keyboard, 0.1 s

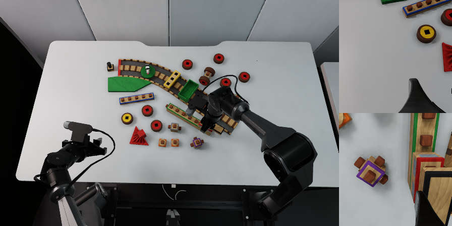R 156 853 298, 0 100 0, 56 0 83, 31. L -273 782 207, 11 82 56, 98 0 -19, 37. Camera 954, 0 93 37, 100 0 0

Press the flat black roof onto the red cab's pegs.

R> x15
